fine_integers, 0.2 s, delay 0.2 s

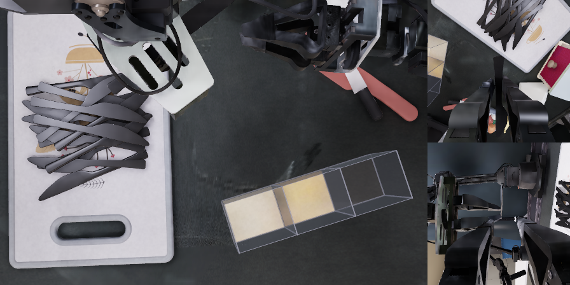R 30 -50 221, 12 99 0, 0 0 -100, 27. L -6 62 232, 0 0 -100, 78 63 1, 10. Camera -116 -2 709, 7 -2 -100, 0 -100 2
2985,-5013,22098,-15705,940,-932,2664,-580,6153,23198,13570,28318,88,1000

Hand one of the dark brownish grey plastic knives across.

2970,-4987,22092,-15706,944,-927,2580,-282,1682,23189,13576,28302,30,328
